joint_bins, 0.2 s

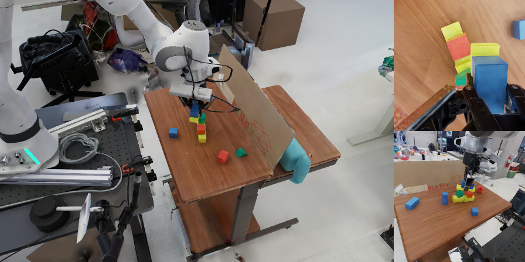R joints -3 27 4 -123 -3 151 -53, 568 12 100, 1 -1 -100, -84 54 -1, 30. Camera 346 -739 837, 19 65 -73, 96 -29 -1

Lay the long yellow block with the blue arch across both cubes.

123 132 130 133 125 128 113 0
